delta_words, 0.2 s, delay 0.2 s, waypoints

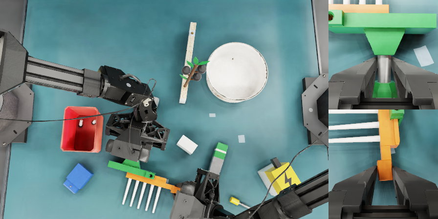R 33 764 -55, -59 75 28, 33 -9 94, 18. L -76 771 50, -16 85 -51, -96 -2 26, 15. Camera 791, 0 98 20, 100 0 0

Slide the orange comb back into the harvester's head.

R left 28 up 2 away 8 tipaway 0 close 13 L right 1 tipaway 0 close 9
